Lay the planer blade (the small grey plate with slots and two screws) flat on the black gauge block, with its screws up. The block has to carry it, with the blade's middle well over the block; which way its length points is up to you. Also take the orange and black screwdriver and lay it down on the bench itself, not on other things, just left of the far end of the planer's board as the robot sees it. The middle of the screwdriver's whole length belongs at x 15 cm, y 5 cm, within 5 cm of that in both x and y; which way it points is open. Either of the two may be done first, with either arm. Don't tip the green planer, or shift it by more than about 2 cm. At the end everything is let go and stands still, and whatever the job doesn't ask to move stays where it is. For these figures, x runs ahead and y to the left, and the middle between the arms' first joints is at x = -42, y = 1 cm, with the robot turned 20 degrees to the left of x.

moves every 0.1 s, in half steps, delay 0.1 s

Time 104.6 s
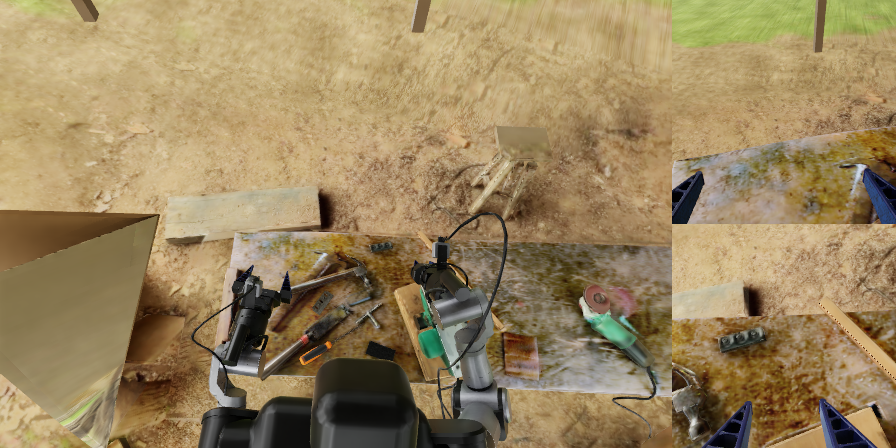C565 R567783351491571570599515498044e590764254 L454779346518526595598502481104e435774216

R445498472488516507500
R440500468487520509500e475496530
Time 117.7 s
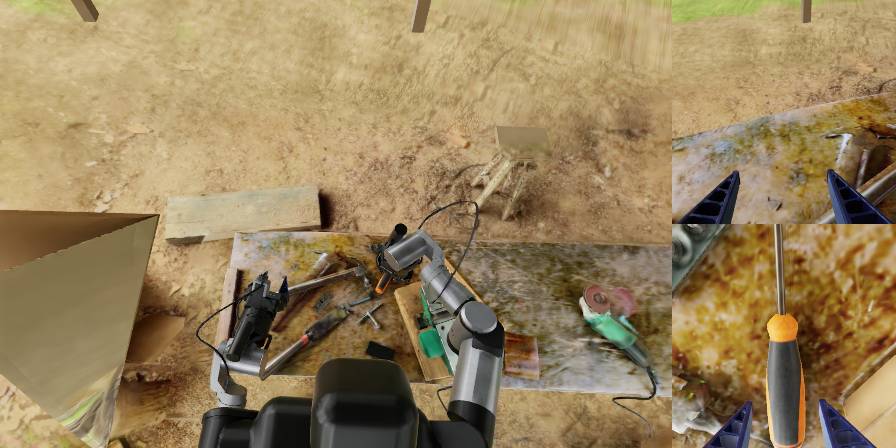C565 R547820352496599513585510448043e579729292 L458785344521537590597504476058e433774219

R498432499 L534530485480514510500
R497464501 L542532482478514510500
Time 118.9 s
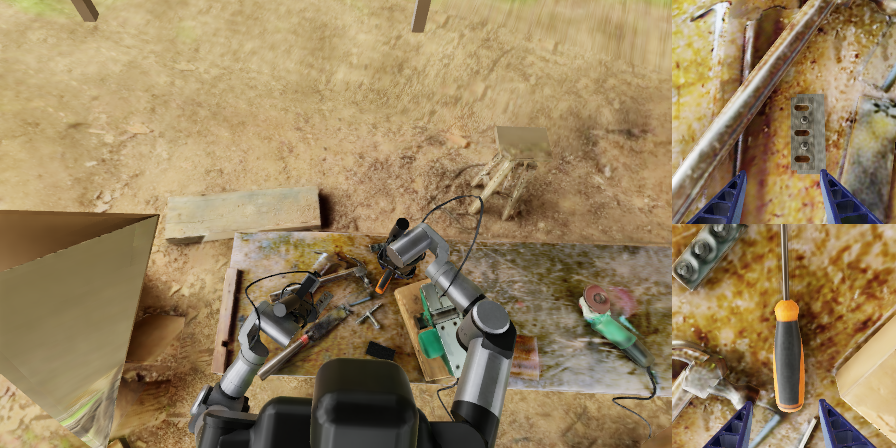C565 R547808352496599513585510448044e584724292 L483810330529584546582503442049e430772251

L516516490489506504500e495488531
L511516494490506507500
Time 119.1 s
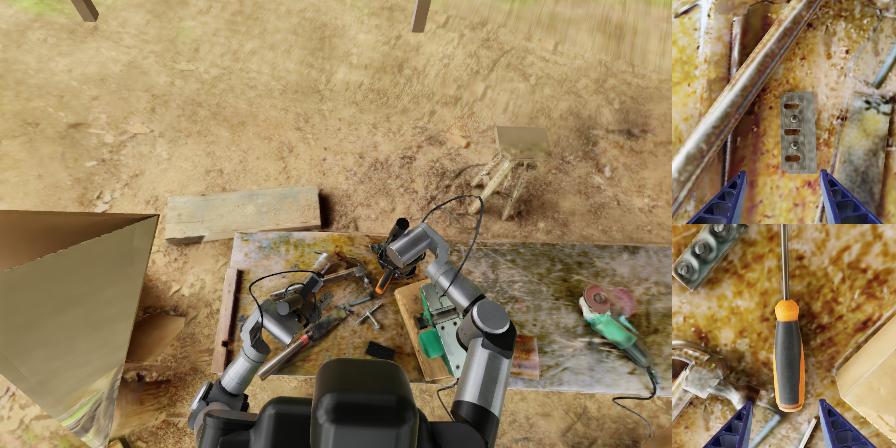C565 R547808352496599513585510448044e584724292 L485811329529586542580502441049e429772253

L511512494492504503500
L511510494492504503500
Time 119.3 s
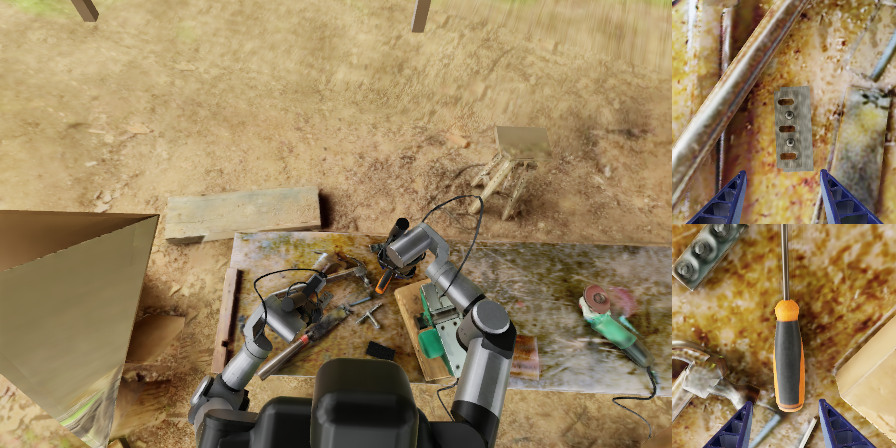C565 R547808352496599513585510448044e584724292 L486813329528588539579502439049e430771256

L511510494494504504500
L513510495495504502500e494490522
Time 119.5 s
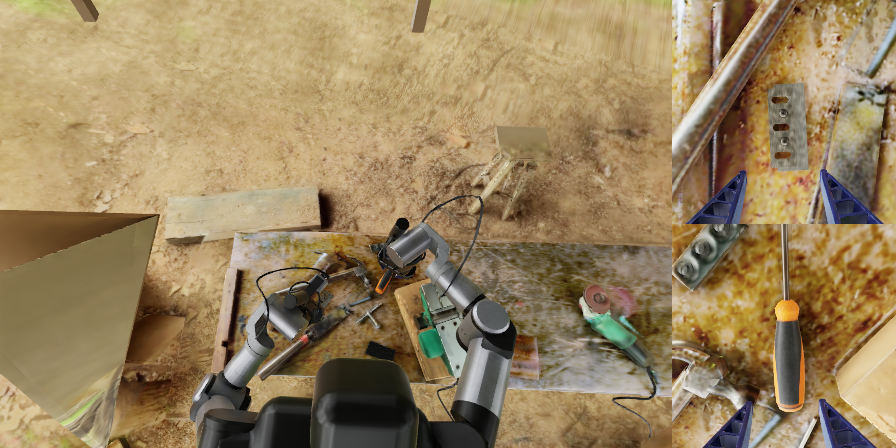C565 R547808352496599513585510448044e584724292 L487814328528589536579501438049e431771257

L512510493492504503500e492488523
L504506497
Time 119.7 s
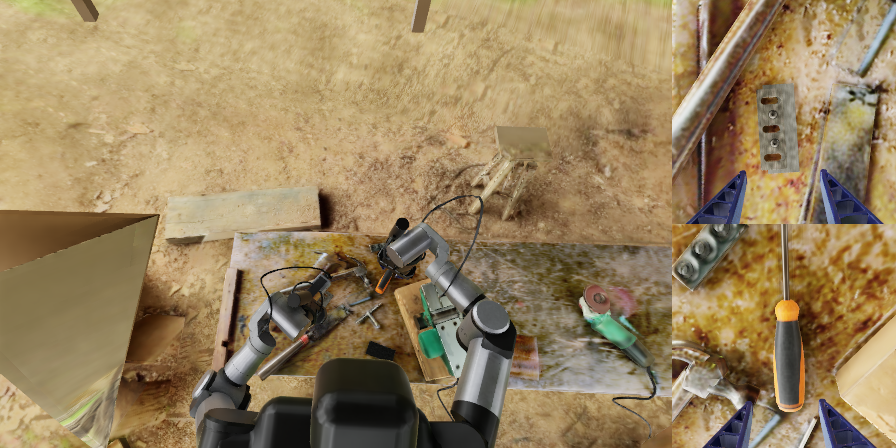C565 R547808352496599513585510448044e584724292 L488815327528590534578500437049e431770259

hold
hold
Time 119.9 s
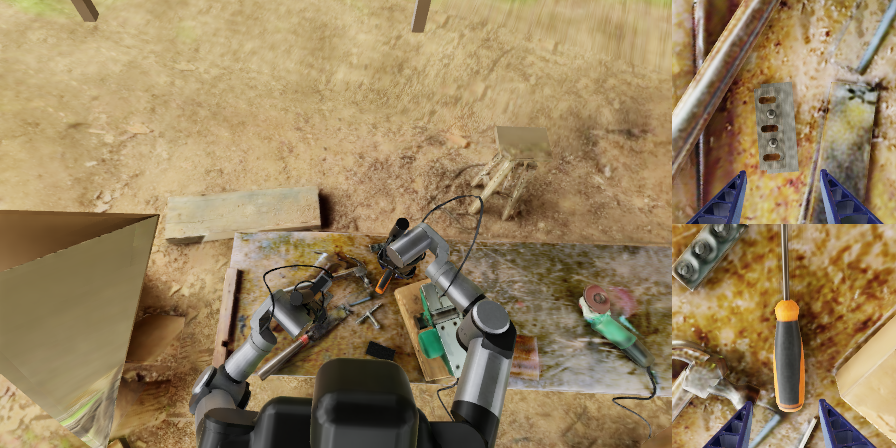C565 R547808352496599513585510448044e584724292 L489815327527591533577500436049e430769261

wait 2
L505522513500496500500
L509538524500492500500
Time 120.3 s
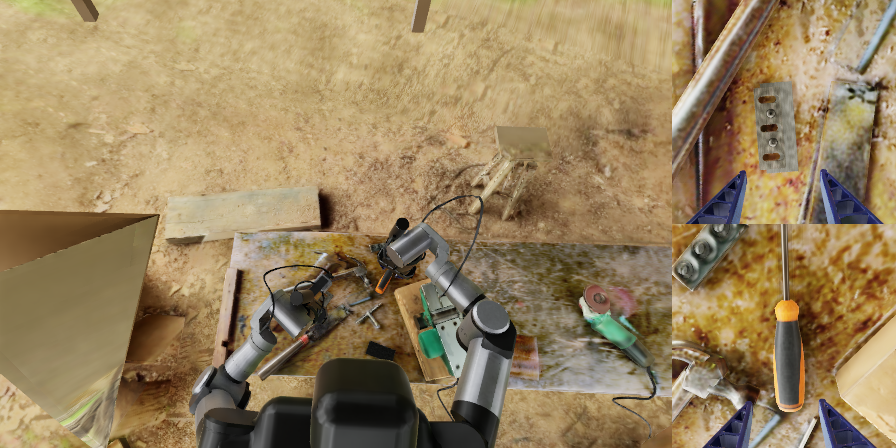C565 R547808352496599513585510448044e584724292 L489815327527591532577500436049e430769261

L509538519500492500500
L507532514
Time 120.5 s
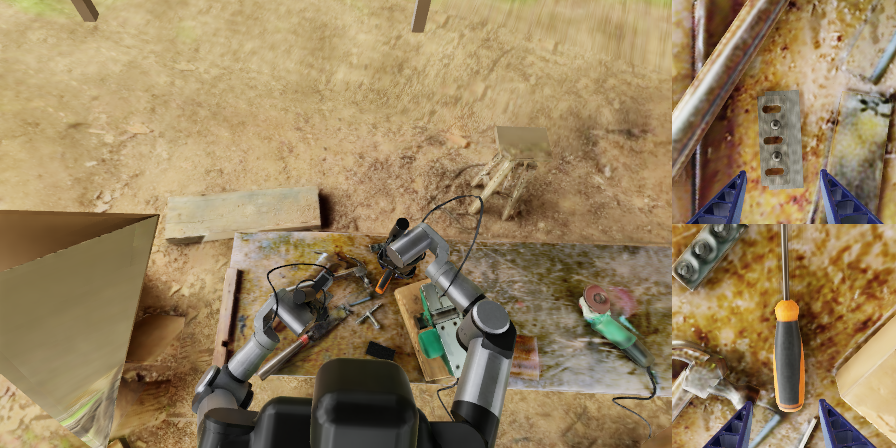C565 R547808352496599513585510448044e584724292 L490820330526591534579500439049e432770261

L507528510
L506524507
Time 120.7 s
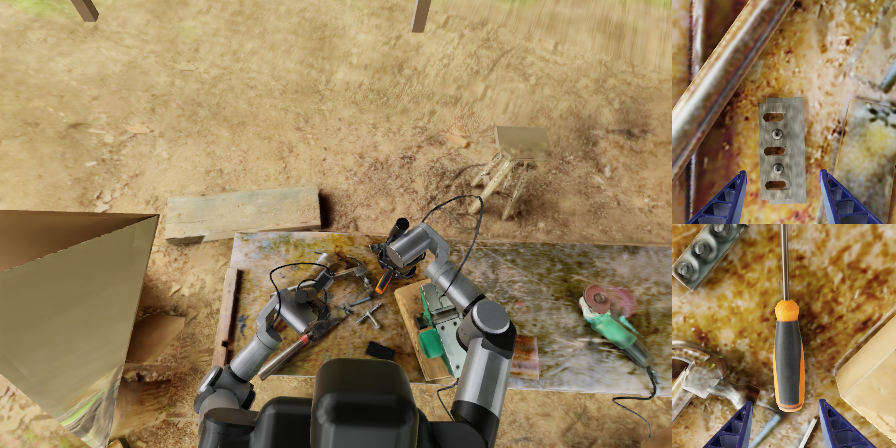C565 R547808352496599513585510448044e584724292 L490823331525591534580500440049e433770261

L504518506e494496508
L504514506500498500500e493494510
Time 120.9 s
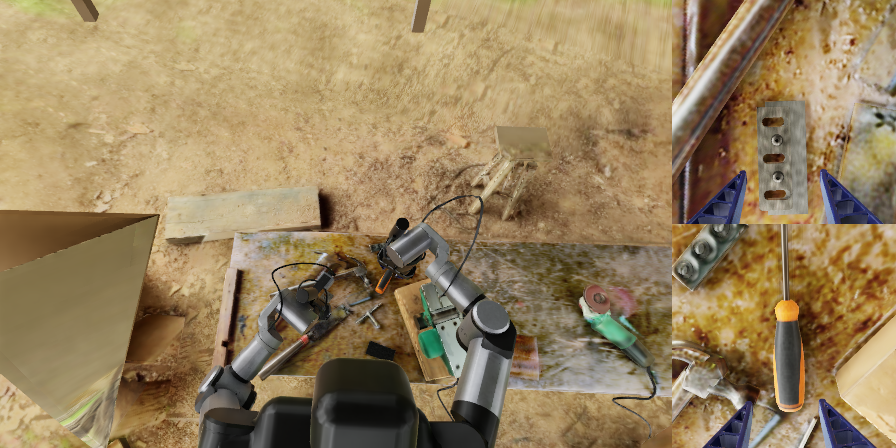C565 R547808352496599513585510448044e584724292 L491826332526591534580500440049e434770261

L499514506
L502514505
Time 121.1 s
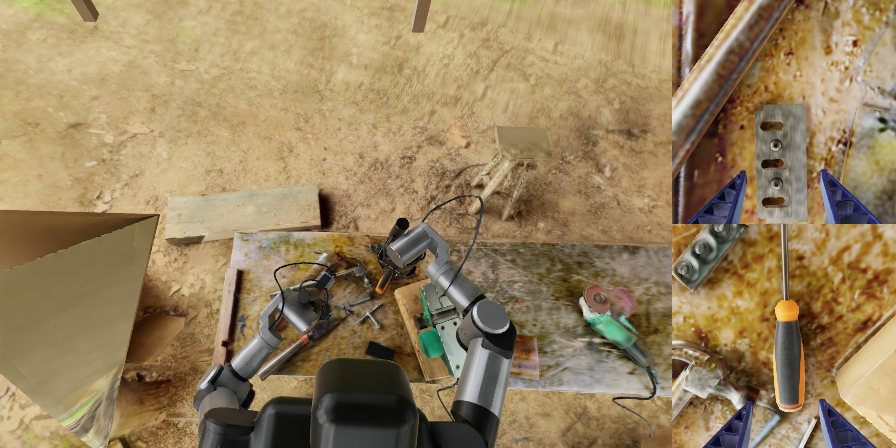C565 R547808352496599513585510448044e584724292 L491827332525591534581500441049e433769262

L500508504
L503506504
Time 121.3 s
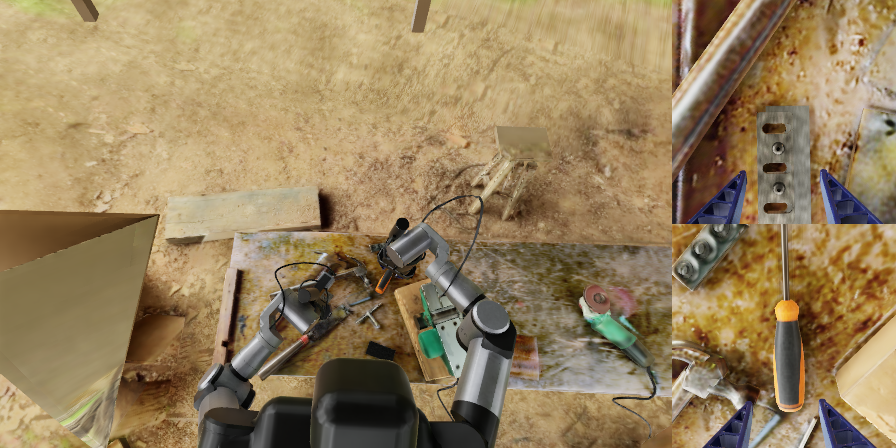C565 R547808352496599513585510448044e584724292 L491828333525591534581500441049e433769262

L503508504
L504506502
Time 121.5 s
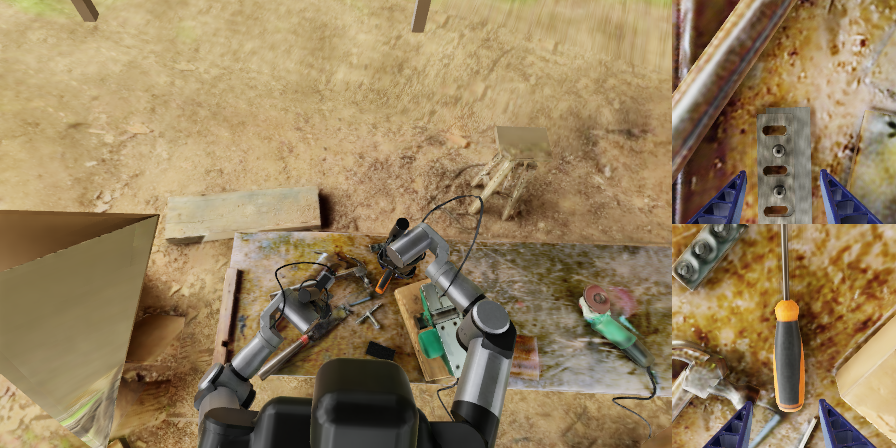C565 R547808352496599513585510448044e584724292 L491829333525591534581500441049e434769262

hold
hold
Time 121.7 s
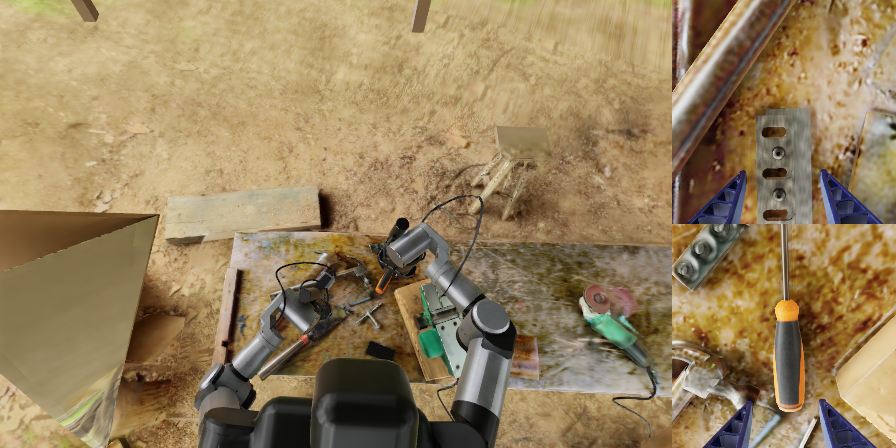C565 R547808352496599513585510448044e584724292 L491830333525591534581500441049e434770262

hold
L500500500500500500460
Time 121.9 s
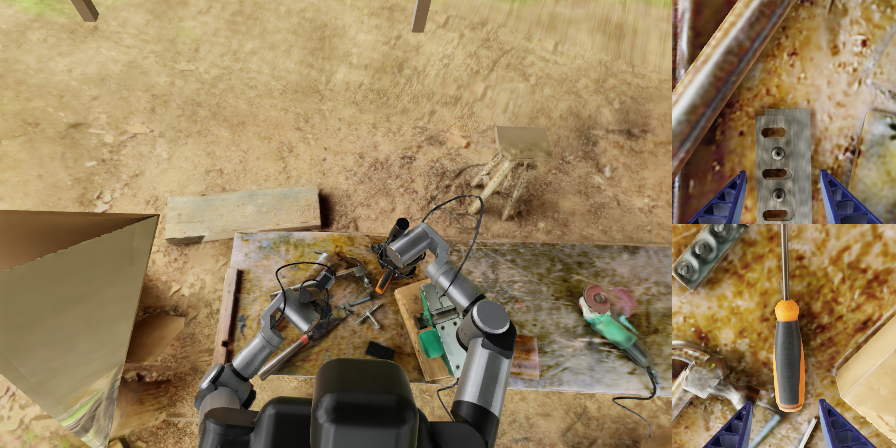C565 R547808352496599513585510448044e584724292 L491830333525591534581500441049e434770262

L500500500500500500460
L500500500500500500466
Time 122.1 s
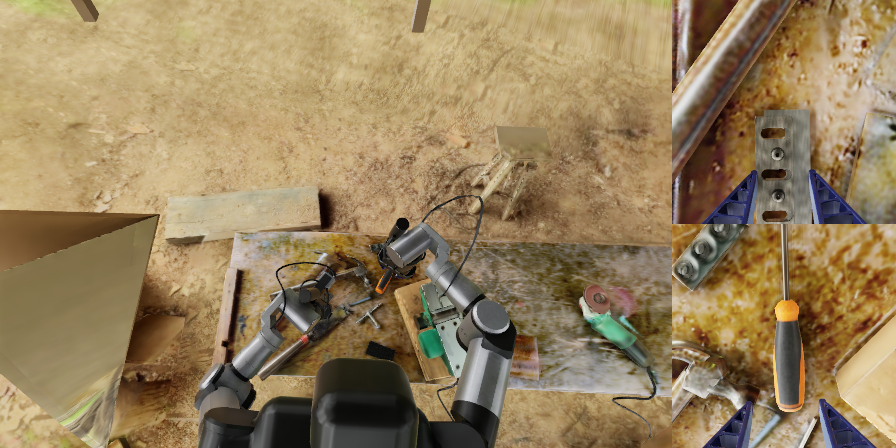C565 R547808352496599513585510448044e584724292 L491830333525591534581500441035e434770262

L500500500500500500466
L500500500500500500466
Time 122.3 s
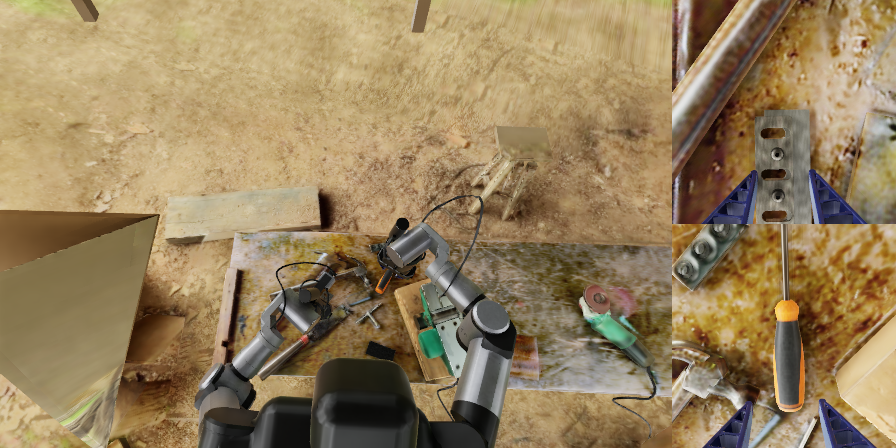C565 R547808352496599513585510448044e584724292 L491830333525591534581500441035e434770262

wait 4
L504456495
L508412493
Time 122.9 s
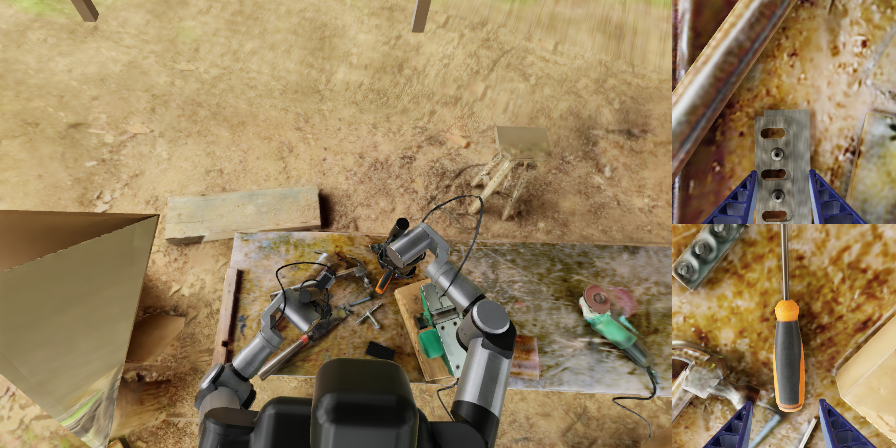C565 R547808352496599513585510448044e584724292 L491828333525591533581500441035e434769263

L525410490504510497490
L533438476503520499490
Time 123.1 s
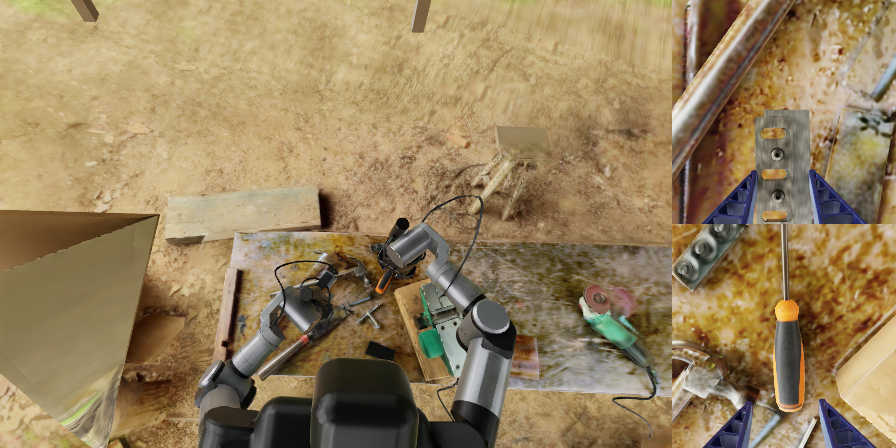C565 R547808352496599513585510448044e584724292 L492822332525591533581499441035e434769264

L537468469502530501490
L536480470503536499490e484484519
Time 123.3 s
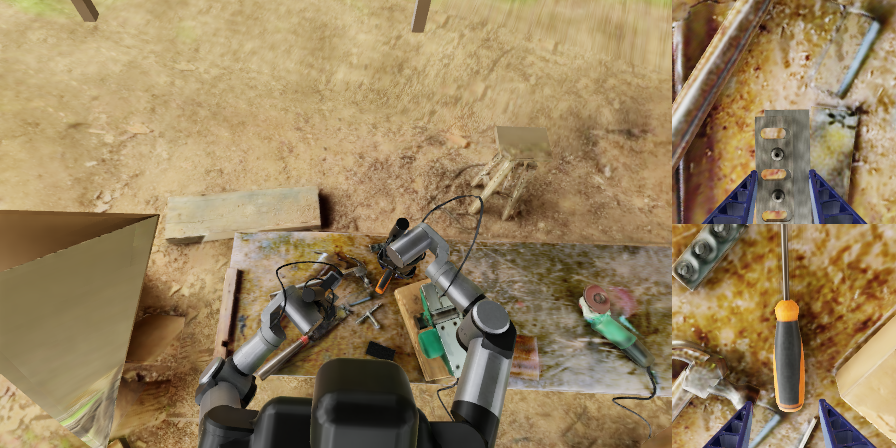C565 R547808352496599513585510448044e584724292 L497814328528591531574499433035e434768266

L533492467500536500490e482484520
L534496470502536501490
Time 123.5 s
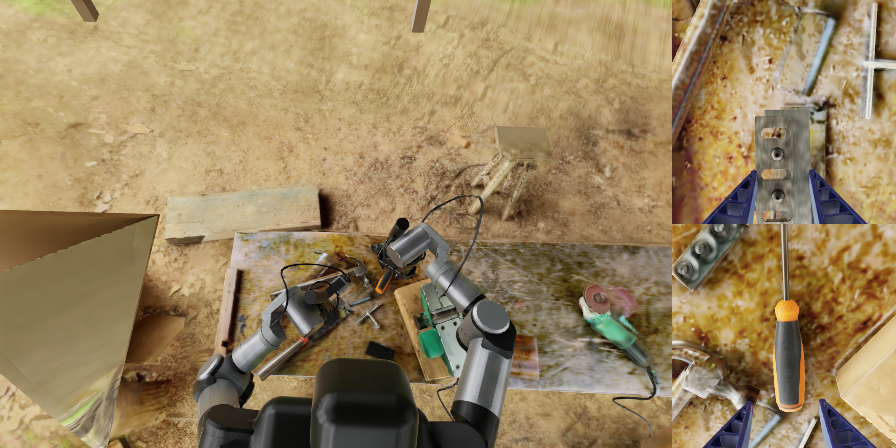C565 R547808352496599513585510448044e584724292 L501813324533591527565499424035e433766268

L537498469502536501490
L535500468502536501490
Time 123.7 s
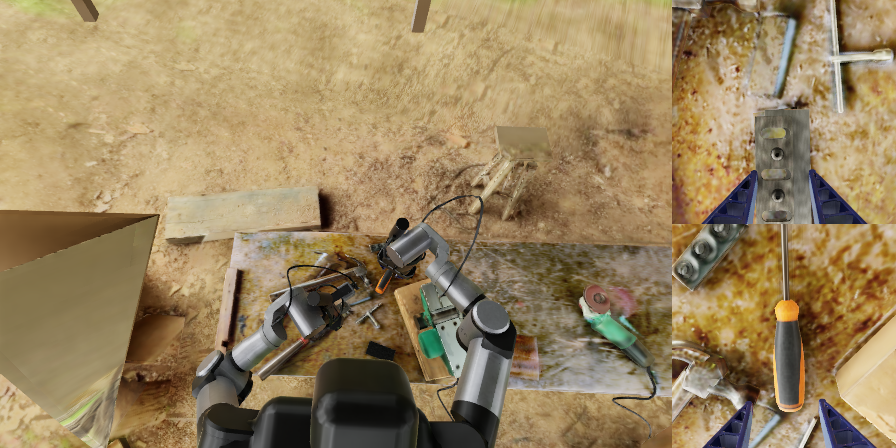C565 R547808352496599513585510448044e584724292 L505813321536591522554500416035e432765269

L537502469500536500490
L535502468500536500490
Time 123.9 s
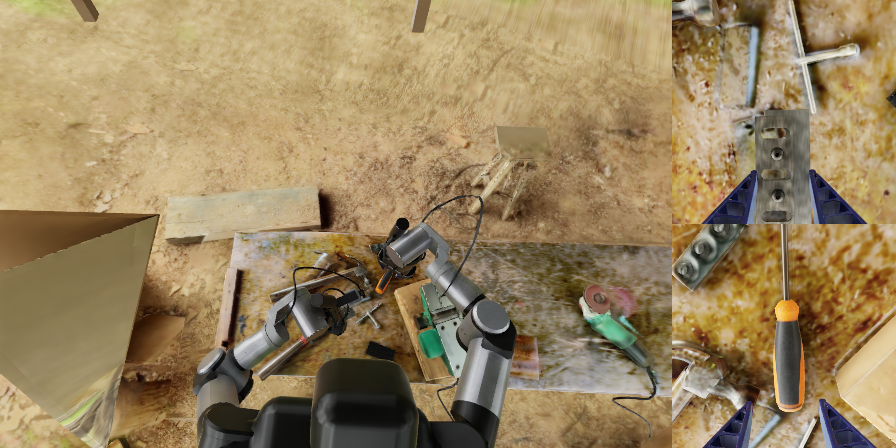C565 R547808352496599513585510448044e584724292 L509813317538591517541500409035e433765270

L537500469500534500490
L538500467500534500490
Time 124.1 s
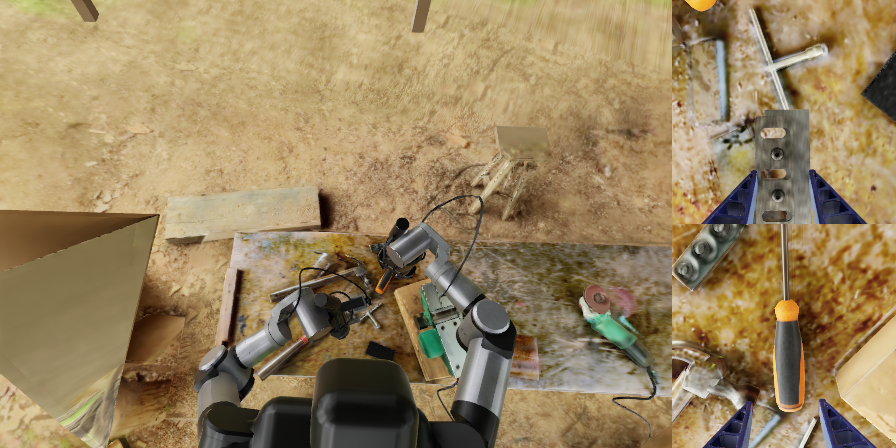C565 R547808352496599513585510448044e584724292 L512813314540591512529500404035e434764272

L538500467501536498490e510486522
L538502467501536498490e511486523
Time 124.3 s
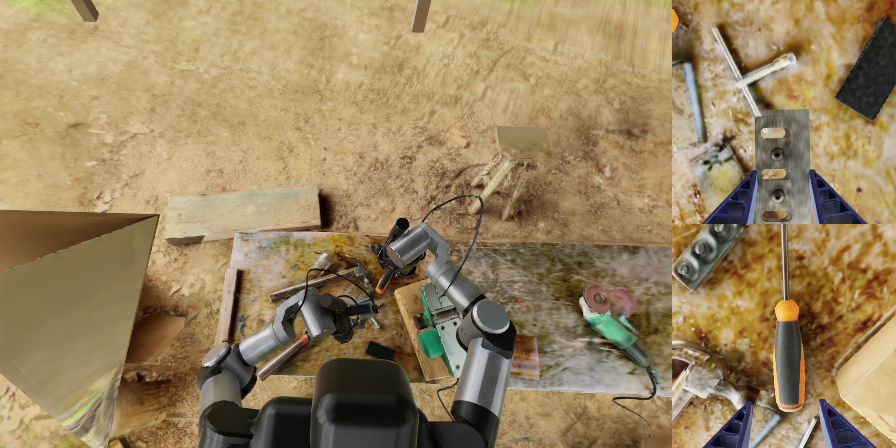C565 R547808352496599513585510448044e584724292 L517813310542591506516500401035e436763274

L532504469502536501490
L536502466500536500490
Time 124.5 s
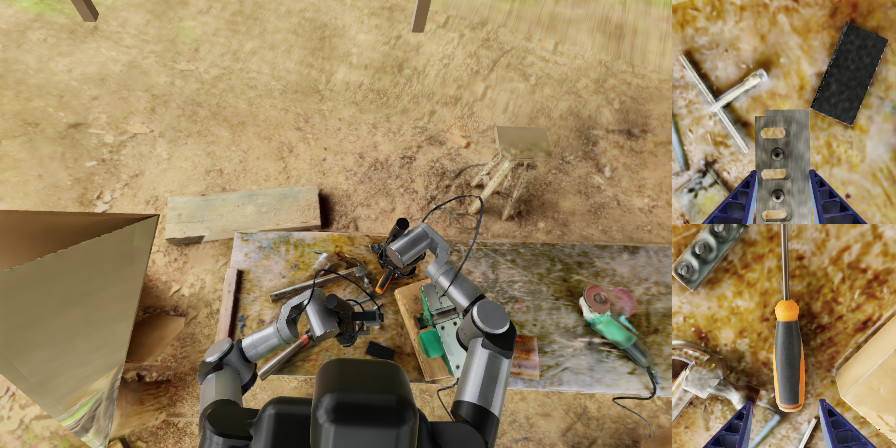C565 R547808352496599513585510448044e584724292 L519814307543590502506500400035e436762275

L534500470500532500490
L529500476500526500490
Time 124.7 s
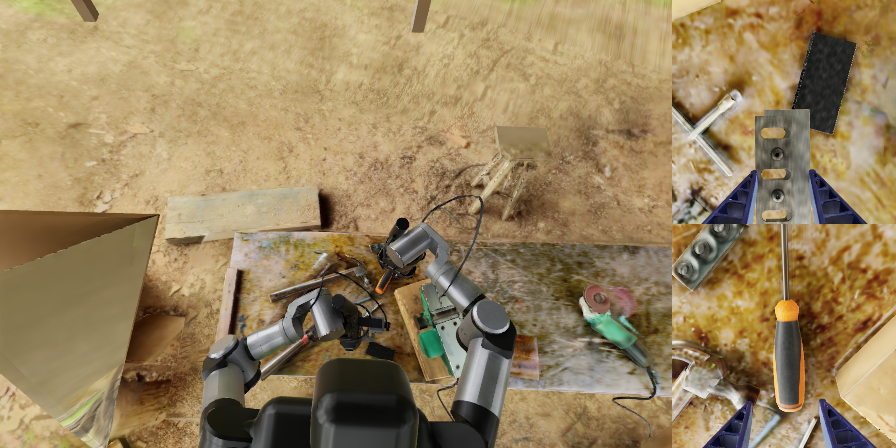C565 R547808352496599513585510448044e584724292 L524814303542590495489500401035e440761278

L523500480500522500490
L511500490500512500490
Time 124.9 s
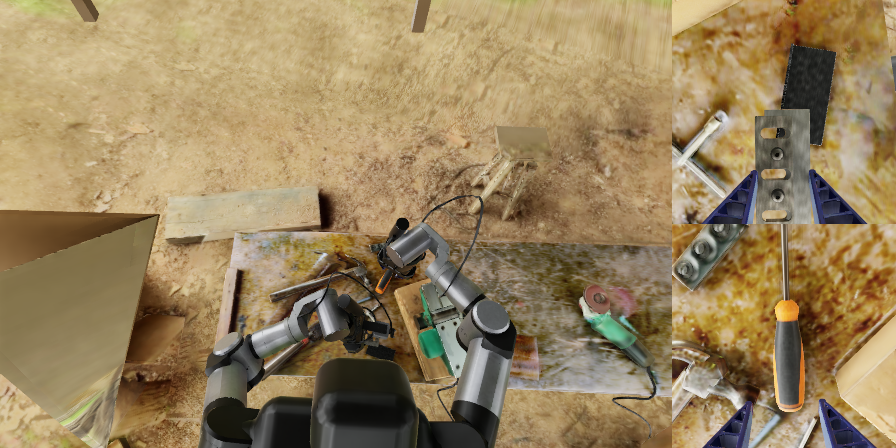C565 R547808352496599513585510448044e584724292 L527814300542590491480500402035e442760279

L510500493500510500490
L511500490500512500490e506486516
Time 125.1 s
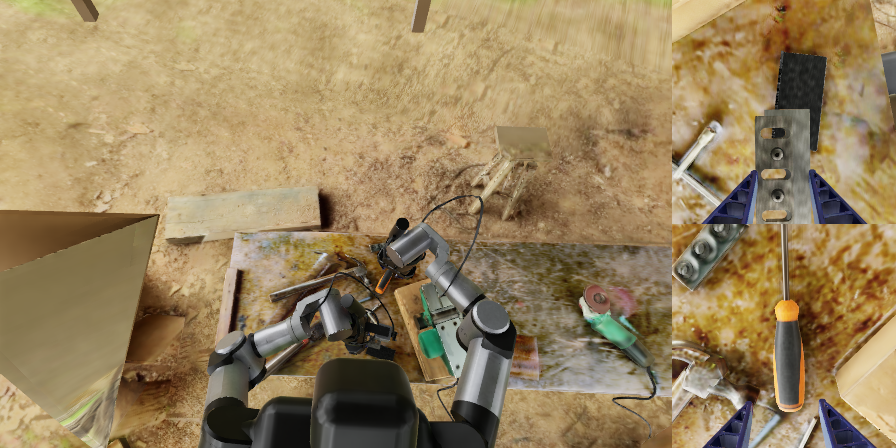C565 R547808352496599513585510448044e584724292 L527814299541590490477500403035e443760279

L514500489500510500490e505484518
L507500494502510501490
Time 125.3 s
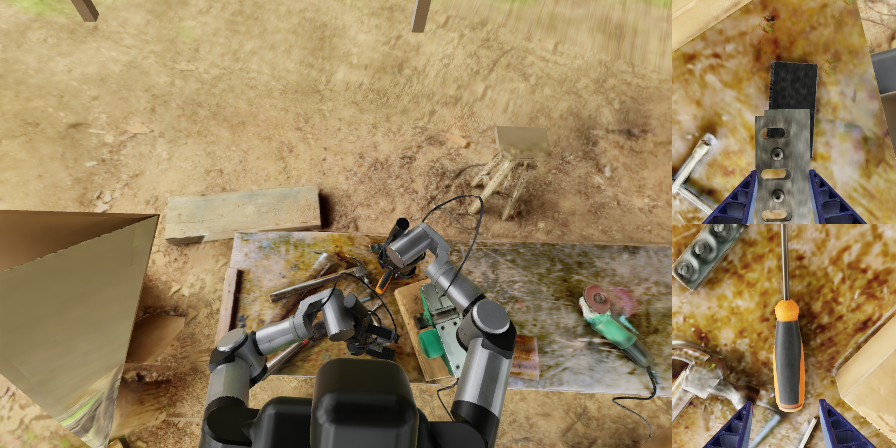C565 R547808352496599513585510448044e584724292 L529814297541590487471500404035e444759281

L508500493502510501490
L511500492500510500490
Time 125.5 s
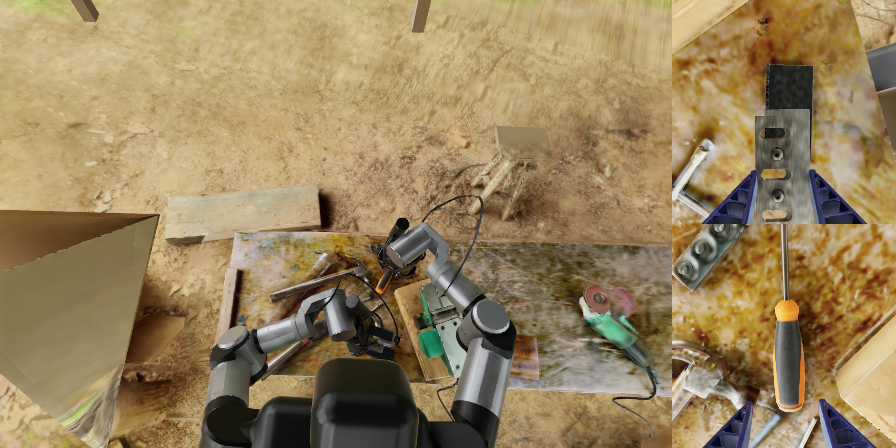C565 R547808352496599513585510448044e584724292 L530814297540591487468500405035e445758282

L509500491500508500490
L504500497
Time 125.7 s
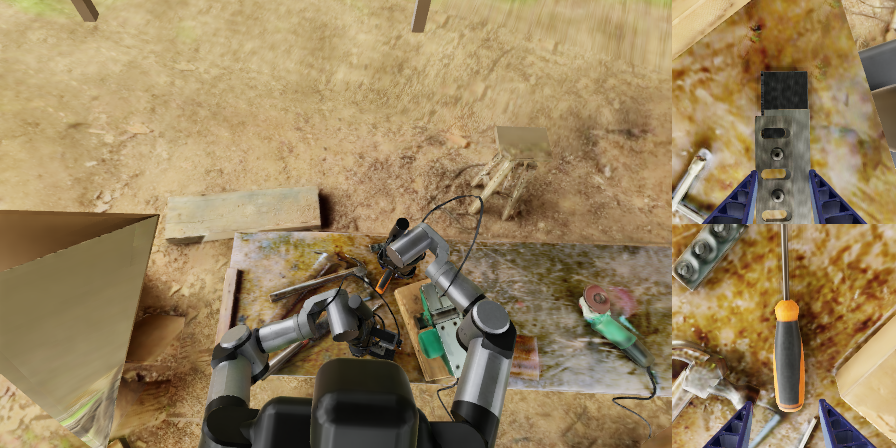C565 R547808352496599513585510448044e584724292 L531814296540591485465500406035e446758282

hold
hold
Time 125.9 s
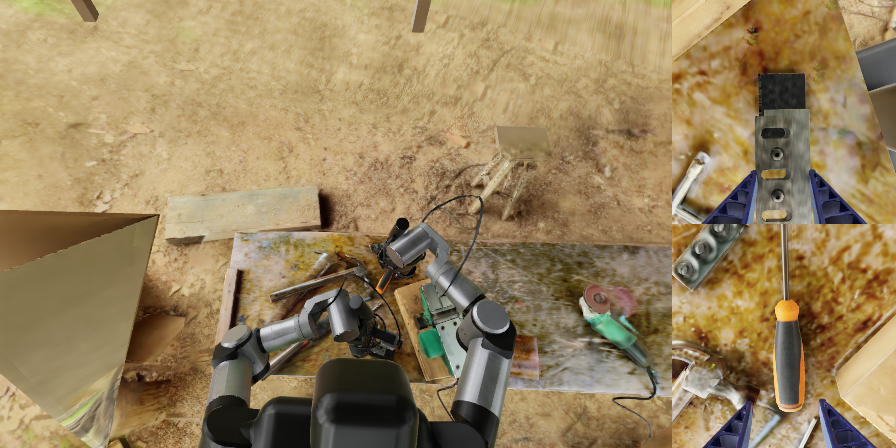C565 R547808352496599513585510448044e584724292 L531814295540591485464500407035e446757282

hold
L517516492
L529528485
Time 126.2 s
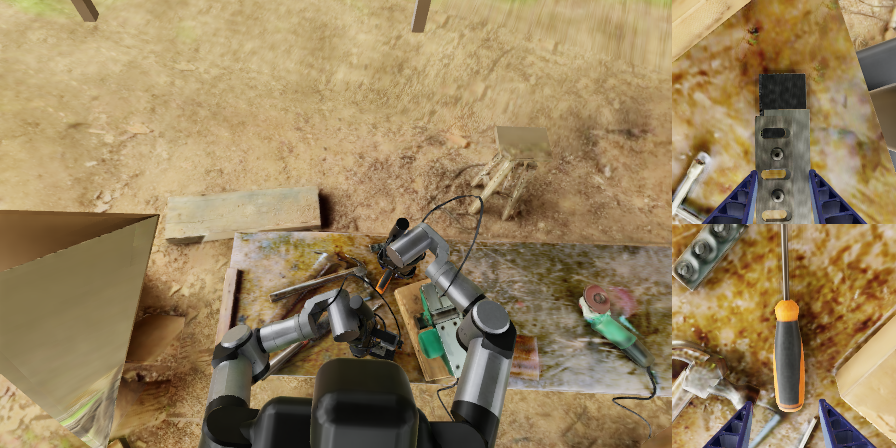C565 R547808352496599513585510448044e584724292 L532815295539591485464500407035e447758282

L528528482
L517528492
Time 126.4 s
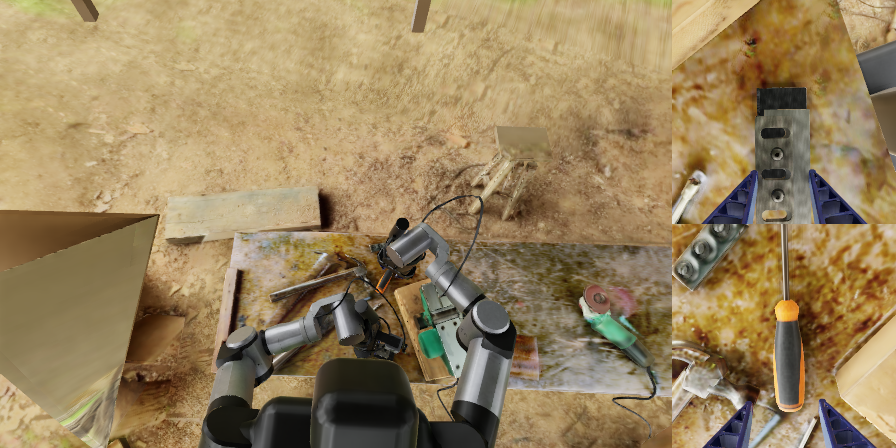C565 R547808352496599513585510448044e584724292 L535818294539591485464501407035e449759281

L511526494e504494506
L507522494e500492509
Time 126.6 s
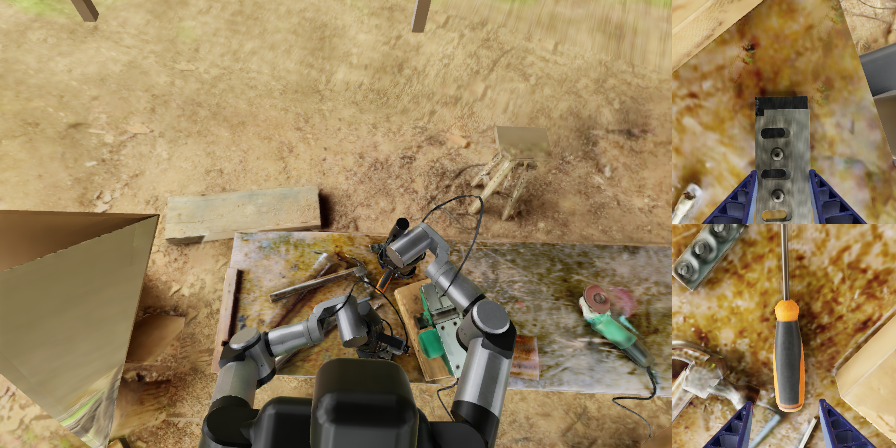C565 R547808352496599513585510448044e584724292 L537820293540591485464500407035e450759281

L503518499
L503516499
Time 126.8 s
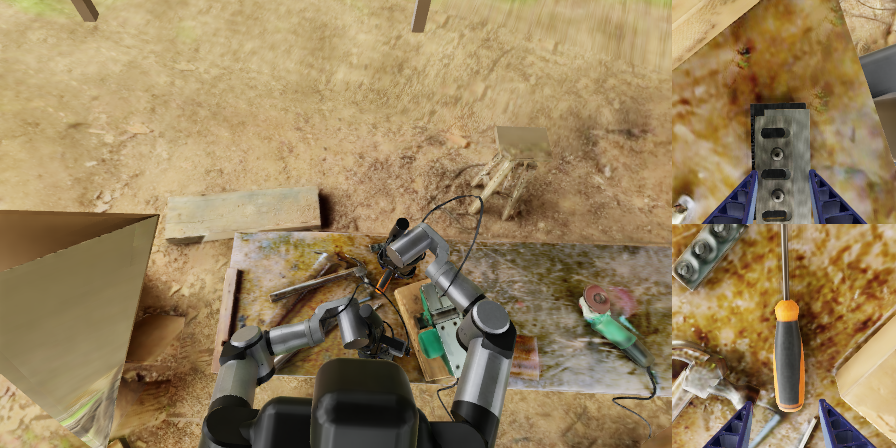C565 R547808352496599513585510448044e584724292 L538823292539591485464500407035e451758282

L505514498
L504514497
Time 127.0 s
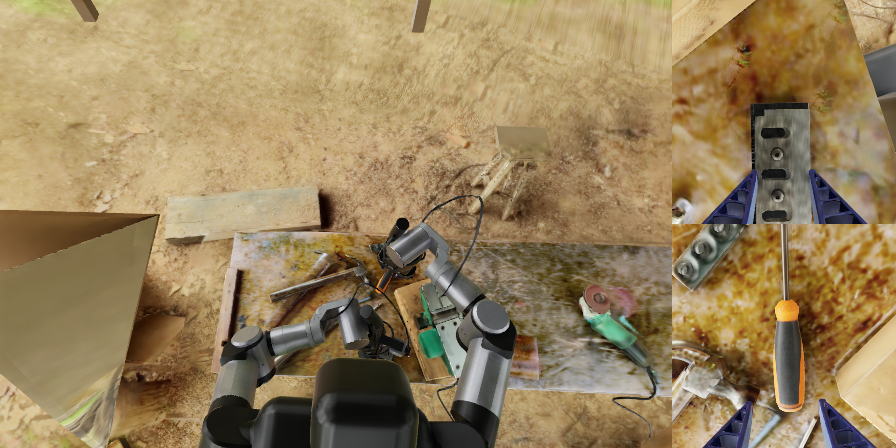C565 R547808352496599513585510448044e584724292 L538824292539591485464500407035e451758282

L501512498e498490510
L501512498e497488512
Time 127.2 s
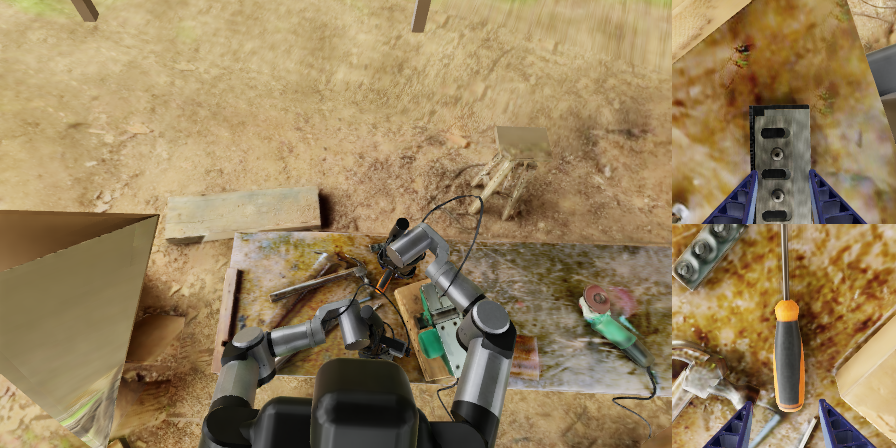C565 R547808352496599513585510448044e584724292 L539825292540591485464500407035e451758282

L496508505
L499504502
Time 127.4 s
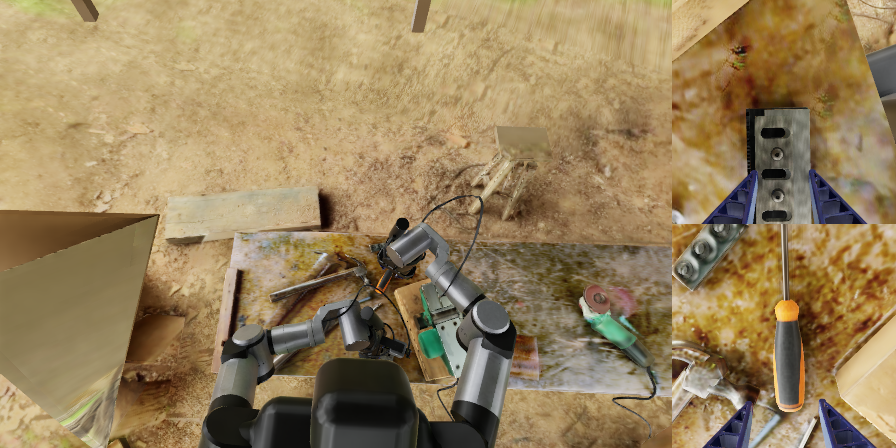C565 R547808352496599513585510448044e584724292 L539826292539591485464500407035e451757283

hold
hold
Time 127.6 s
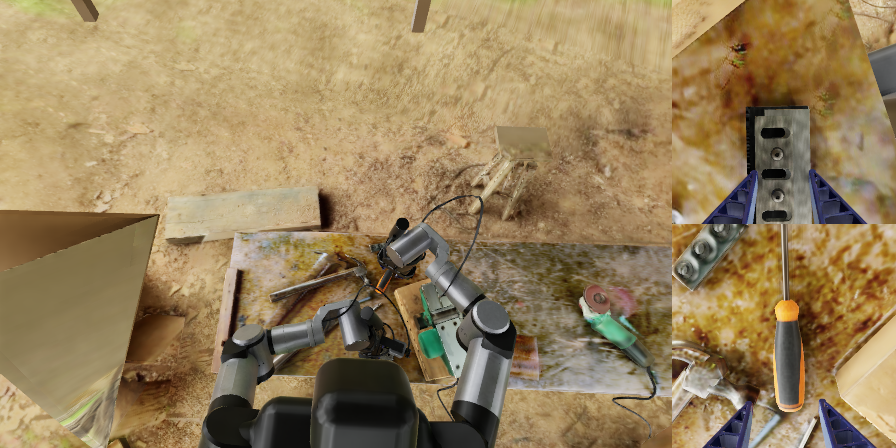C565 R547808352496599513585510448044e584724292 L538827292539591485464500407035e451757283

hold
L500498500500498500514
L500498500500498500513
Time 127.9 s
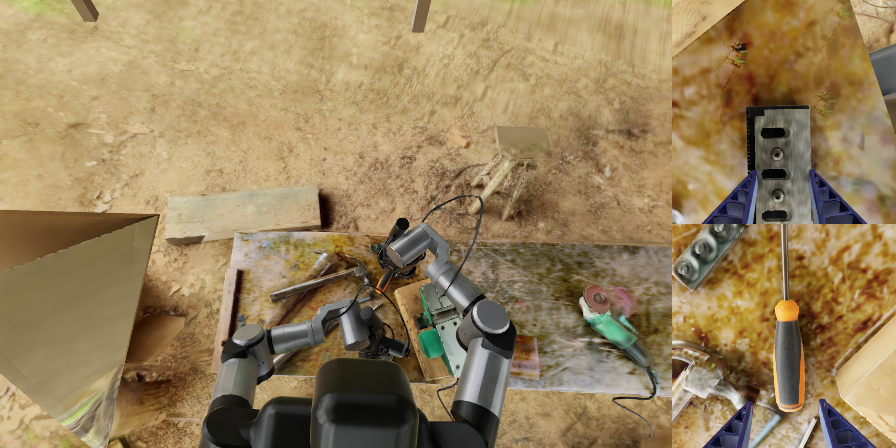C565 R547808352496599513585510448044e584724292 L539827292539591485464500407035e451757283

L500500500500500500510
hold
